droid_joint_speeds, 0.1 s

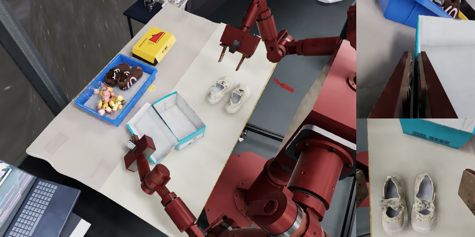R joints 149 -88 -87 -88 48 136 -50, 399 -173 253, 4 55 -83, 100 -7 0, 74. L joints 60 82 -65 -66 -60 29 5, 610 250 43, 73 -58 -35, -31 -74 59, 3. Camera 159 593 1062, 29 -44 -85, -84 -54 -1

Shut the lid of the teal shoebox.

[0.00, 0.00, 0.00, 0.00, 0.00, 0.00, 0.00, 0.00, 0.03, 0.07, 0.01, -0.45, 1.34, 0.30, -0.70, 1.00]
